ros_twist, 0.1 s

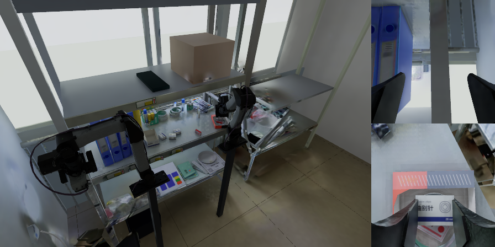R 287 -434 44, 71 -38 -59, -47 -88 1, 44. L 112 597 233, 48 2 -87, 1 100 2, 87. Camera -678 503 901, 69 -43 -58, -53 -85 0

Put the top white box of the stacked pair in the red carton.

right_twist: {linear: {x: 0.000, y: 0.000, z: 0.000}, angular: {x: 0.00, y: 0.00, z: 0.00}}
right_gripper: {position: 0.033}
left_twist: {linear: {x: 0.000, y: 0.000, z: 0.000}, angular: {x: 0.00, y: 0.00, z: 0.00}}
left_gripper: {position: 0.087}
